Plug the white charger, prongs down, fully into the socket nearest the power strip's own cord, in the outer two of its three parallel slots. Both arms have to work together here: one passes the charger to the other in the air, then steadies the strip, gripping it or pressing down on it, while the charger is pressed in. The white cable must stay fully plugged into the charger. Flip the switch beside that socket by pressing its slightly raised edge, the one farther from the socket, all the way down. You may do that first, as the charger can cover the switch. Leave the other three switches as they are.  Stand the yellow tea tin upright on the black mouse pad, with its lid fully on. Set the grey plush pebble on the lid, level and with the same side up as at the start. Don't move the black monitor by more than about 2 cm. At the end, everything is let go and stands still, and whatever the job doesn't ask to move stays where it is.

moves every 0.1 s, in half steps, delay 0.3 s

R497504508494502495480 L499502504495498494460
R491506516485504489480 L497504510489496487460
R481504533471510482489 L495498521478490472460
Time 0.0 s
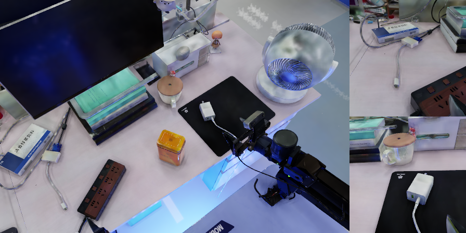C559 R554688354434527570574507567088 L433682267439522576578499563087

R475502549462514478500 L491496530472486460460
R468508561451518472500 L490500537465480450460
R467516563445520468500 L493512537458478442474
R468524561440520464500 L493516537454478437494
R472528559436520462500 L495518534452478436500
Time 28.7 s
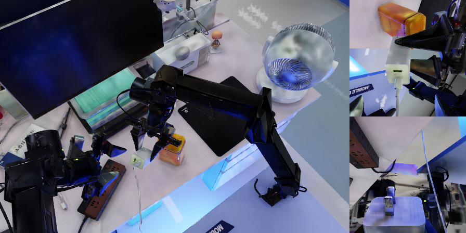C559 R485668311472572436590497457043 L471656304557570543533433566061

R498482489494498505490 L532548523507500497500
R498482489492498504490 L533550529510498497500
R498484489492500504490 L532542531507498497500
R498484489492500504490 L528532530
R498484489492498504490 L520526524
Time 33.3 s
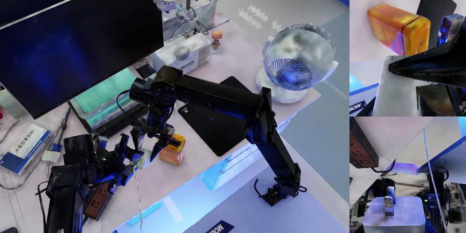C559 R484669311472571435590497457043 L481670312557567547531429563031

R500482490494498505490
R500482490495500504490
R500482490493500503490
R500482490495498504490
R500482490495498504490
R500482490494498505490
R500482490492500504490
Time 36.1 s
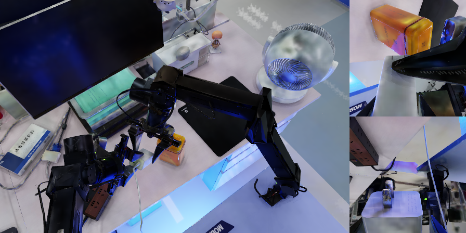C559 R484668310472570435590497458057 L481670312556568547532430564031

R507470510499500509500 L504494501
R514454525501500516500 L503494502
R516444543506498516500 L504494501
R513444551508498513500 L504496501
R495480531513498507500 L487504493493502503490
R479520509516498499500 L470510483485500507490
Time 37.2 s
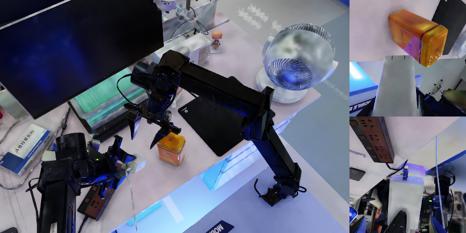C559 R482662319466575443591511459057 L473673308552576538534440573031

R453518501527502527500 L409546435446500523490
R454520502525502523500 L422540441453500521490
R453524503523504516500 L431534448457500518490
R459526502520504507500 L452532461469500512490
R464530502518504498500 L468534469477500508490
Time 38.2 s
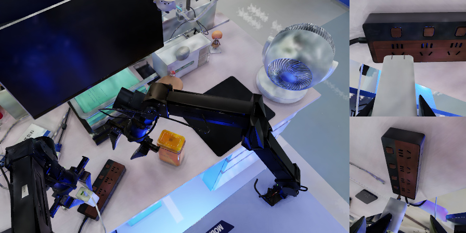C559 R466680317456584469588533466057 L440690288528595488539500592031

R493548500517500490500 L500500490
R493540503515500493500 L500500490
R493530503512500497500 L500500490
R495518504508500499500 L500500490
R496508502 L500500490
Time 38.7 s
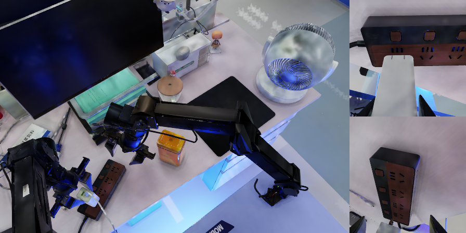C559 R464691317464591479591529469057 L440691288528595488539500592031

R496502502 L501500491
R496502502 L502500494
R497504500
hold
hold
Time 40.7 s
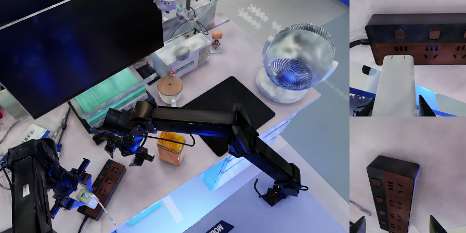C559 R463694317465592483591529471057 L440691287528595486540502592031

hold
hold
hold
hold
hold
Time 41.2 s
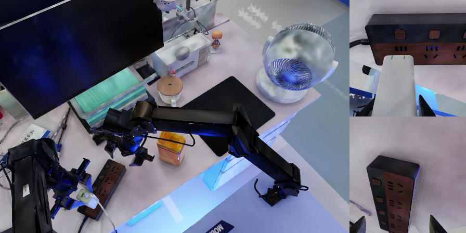C559 R463694317465592483591529471057 L440691287528595486540502592031

hold
hold
hold
hold
hold
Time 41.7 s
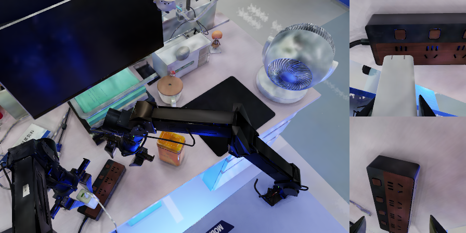C559 R463694317465592483591529471057 L440691287528595486540502592031

hold
hold
hold
hold
hold
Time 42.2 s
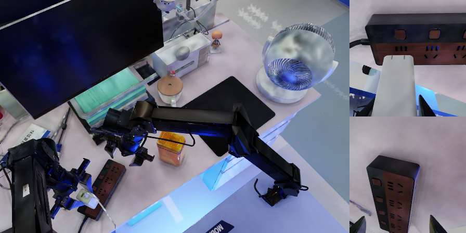C559 R463694317465592483591529471057 L440691287528595486540502592031

hold
hold
hold
hold
hold
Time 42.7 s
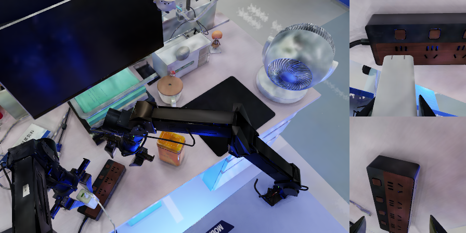C559 R463694317465592483591529471057 L440691287528595486540502592031

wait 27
R500500500500500500460 L499506502
R500500500498500499460 L499512502502500501490
R489516495500500500460 L499516502
R482532487499500502475 L496516505505500504490
R476544482500500503490 L496508505
R474546481 L496500505
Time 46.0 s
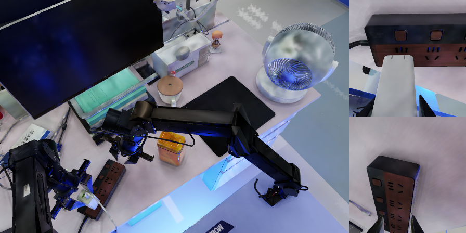C559 R463695317465592483591529471017 L440693287528595486540502592031

R481538489 L498496503
R491528496 L498496503
R496522502 L498496503
R495522504 L499496502
R498524503 L498496503
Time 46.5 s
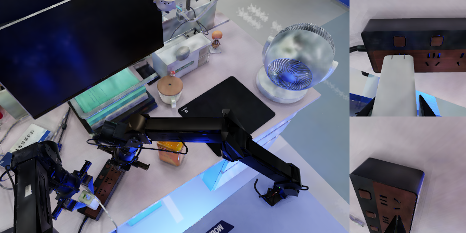C559 R459705314465592483591530472000 L440695287527595487540502592031

R498524503 L498496503
R503520502 L498494503
R506518502 L498494503
R507518500 L499496502
R509518501 L499496502
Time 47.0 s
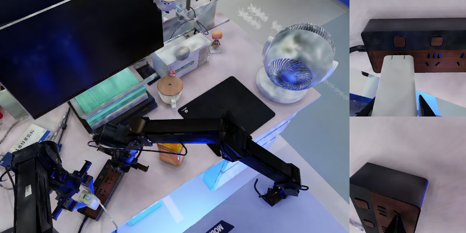C559 R457707314462591483591532472000 L440695287527595487540502592031

R509518501 L498494503
R509518501 L498494503
R507518500 L498496503
R507518500 L498494503
R509518501 L498494503
R509518501 L498496503
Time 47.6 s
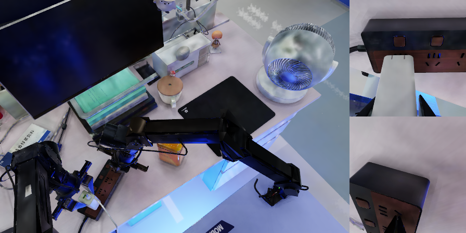C559 R457707314462591483590533472000 L440695287527595487540502592031

R509518501 L498496503
R507518500 L498494503
R509518501 L498494503
R509518501 L498496503
R509518501 L499496502
R509518501 L498494503
R507518500 L498494503
R507518500 L498496503
R509518501 L496496502
R509518501 L498498503
R509518501 L498500503
R509518501 L496502502
R507518500 L496504502
R509518501 L496508502
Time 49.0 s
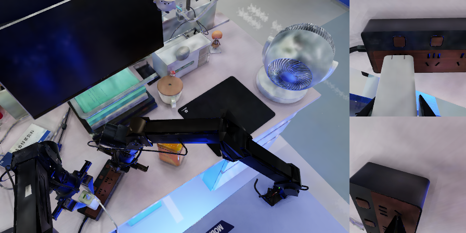C559 R457707314462591483590533472000 L440695287527595487540501592031

R509518501 L496510502
R509518501 L498512503
R509518501 L498514503
R509518501 L498516503
R507518500 L498518503
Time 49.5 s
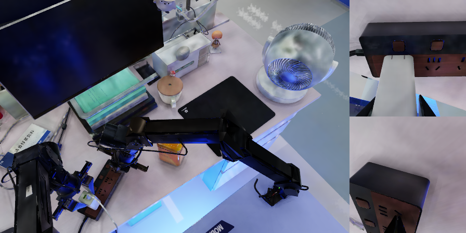C559 R457707314462591483590533472000 L440696287527595487540501592031

R507518500 L498522503
R506516502 L498524503
R509518501 L498518503
R509518501 L498516503
R507518500 L498514503
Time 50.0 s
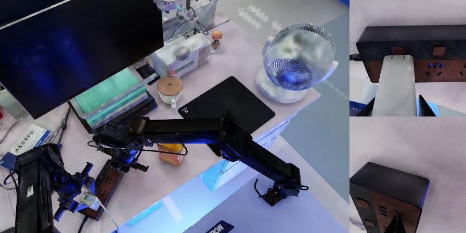C559 R457707314462591483590533472000 L440699287527596487540501592031

R507518500 L498514503
R509518501 L498514503
R508518503 L498516503
R507518500 L498516503
R507518500 L498514503
R507518500 L498514503
R509518501 L498514503
R509518501 L498514503
R507518500 L498514503
R507518500 L498514503
R509518501 L498516503
R507516500 L498514503
R509518501 L498514503
R504494501500502497540 L498516503500500500531
R503470500500502497540 L498514503500500500531
R516436502505492494540 L499504502500500500526
R526404504511482495540 L499484502502500501507
R542382510518472498540 L486460505
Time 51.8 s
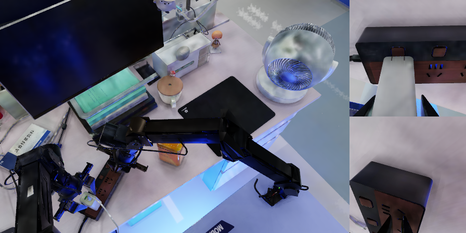C559 R457706314462591484590533472019 L440700287527595487540501592045

R558376515523464499530 L475442511
R572390523529456501513 L454452516504500508500
R582412527532450501500 L440470518503500512500
R579444530536440501500 L439482520503500512500
R575462529540434502500 L446486517502500511500
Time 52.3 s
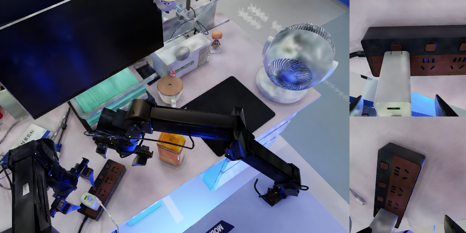C559 R465686316467594487594532492085 L437693289526596489540500592061

R575472532544430504500 L462490512501502508500
R574474534545428505500 L470494508503502507500
R571476534543432506500 L482496504
R569480535540434506500 L489500502
R562482530535442506500 L494500501
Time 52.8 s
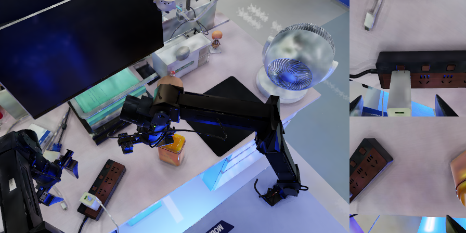C559 R485677323472596498586526545086 L425689293519598491539501592062

R555482527533446506500 L493500503
R544482524528454505500 L494500501
R538484520525460503500 L494500501
R528486515519470504500 L494502501
R522488514516476504500 L494502501
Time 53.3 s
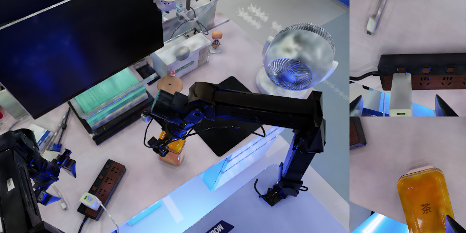C559 R502675331468594510555510583086 L424688293519598491540500592062

R515488511512482504500 L494500501
R509488509509488504500 L494500501
R504490505505494504500 L494502501
R499490504 L494502501
R496490502 L494500501
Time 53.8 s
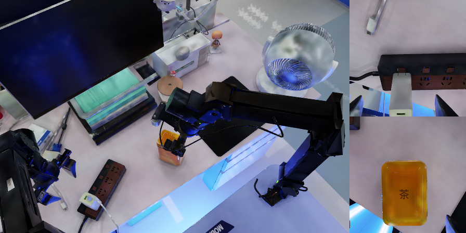C559 R509674334466593514537499593086 L424688293519598491540500592062

R496490502 L494500501
R496490502 L494500501
R498490503 L494502501
R498490503 L494500501
R497490500 L494500501
R497490500 L494500501
R497492500 L494500501
R496490502 L494500501
R498490503 L494502501
R499490502 L496500502
R497492500 L496500502
R497492500
R499492502
R499492502
R497492500
R497492500
R492512504
R487530508
R481550509500504503500
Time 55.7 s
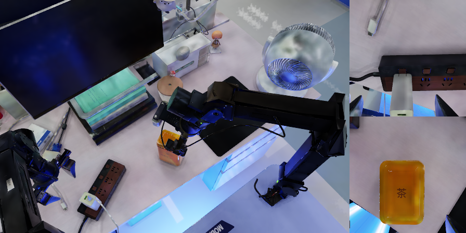C559 R509674335465593515535498594086 L424688293518598491540501592062

R477560511
R481558509
R485550507
R488542506
R489540505
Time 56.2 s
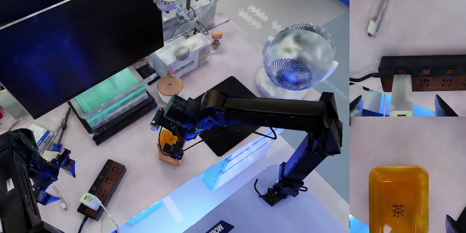C559 R507685336466593515536498593086 L424688294518598492540501592062

R490532503
R492522504
R493510503
R496502502
hold
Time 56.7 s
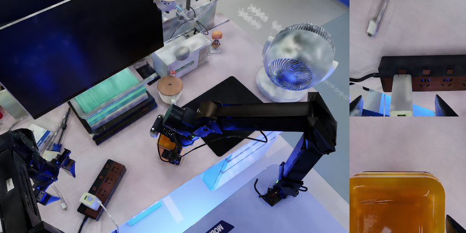C559 R505695337465592516536498593086 L424688294518598492540501592062

hold
R497498500499502502460
R497498500499502502460
R499498502499502502460
R499498502499502502460
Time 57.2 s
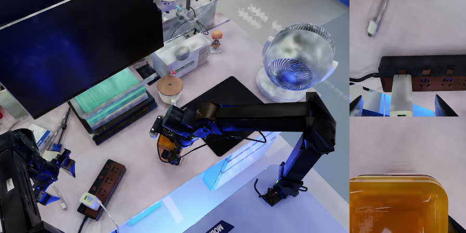C559 R505696337465592516536498593080 L424688294518598492540501592062

R499498502499502502460
R499498502500500503460
hold
hold
hold
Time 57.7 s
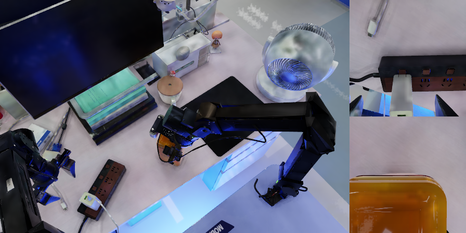C559 R505696337465592516537498593059 L424688294518598492540501592062

hold
R499476502
R499452502
R520442524500506500490
R541442546500512503490
R569462569500518500490
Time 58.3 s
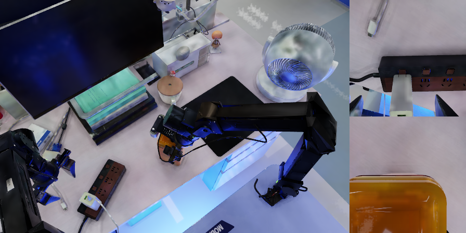C559 R505695337465592516537498593059 L424688294518598492540501592062

R580480580502518501490
R585490584500518500490
R584490582500516500490
R580488580500516503490
R580490580500516503490
